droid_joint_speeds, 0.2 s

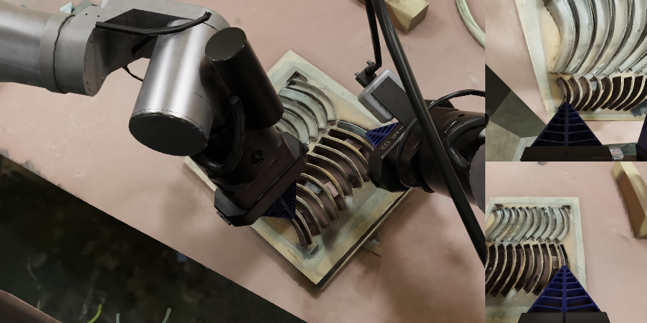R joints 85 -146 -89 -99 -130 36 -134, 455 -88 39, 23 67 -71, 94 -33 0, 2. L joints 69 171 93 -100 117 64 -53, 318 -29 43, -9 -23 -97, 94 -33 -1, 2. Camera 203 -162 698, 22 31 -93, 41 -89 -20

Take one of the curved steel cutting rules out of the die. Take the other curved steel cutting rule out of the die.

[-0.14, 0.15, -0.10, 0.01, -0.10, 0.25, 0.01, 1.00, -0.08, -0.22, 0.09, -0.09, 0.13, 0.16, 0.07, 1.00]
